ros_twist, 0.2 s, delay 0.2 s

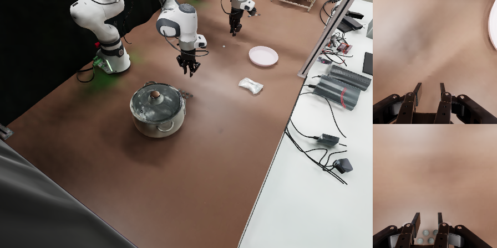R 434 -415 76, 3 0 -100, 100 -3 3, 34. L 488 66 75, 1 2 -100, 74 -67 -1, 36. Camera 857 -1143 855, -28 47 -84, 85 52 0

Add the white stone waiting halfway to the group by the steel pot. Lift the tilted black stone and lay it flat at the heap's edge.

right_twist: {linear: {x: 0.022, y: 0.258, z: -0.003}, angular: {x: 0.00, y: 0.01, z: 0.00}}
right_gripper: {position: 0.033}
left_twist: {linear: {x: 0.014, y: 0.287, z: -0.002}, angular: {x: -0.01, y: -0.01, z: 0.16}}
left_gripper: {position: 0.035}
